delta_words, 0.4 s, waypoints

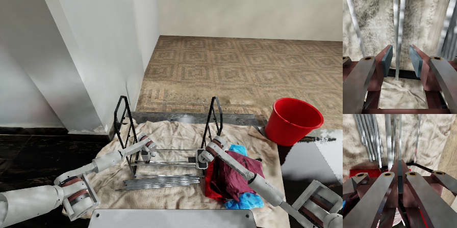R 139 822 452, 2 90 43, -3 -43 90, 0. L -148 954 528, -2 99 15, -1 15 -99, 30. Base. Camera 1029, 0 71 71, 100 0 0

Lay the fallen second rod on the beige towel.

R right 0 tipaway 0 L left 13 down 19 away 9 tipnear 1 cw 4 tipleft 3 close 11 B500500500
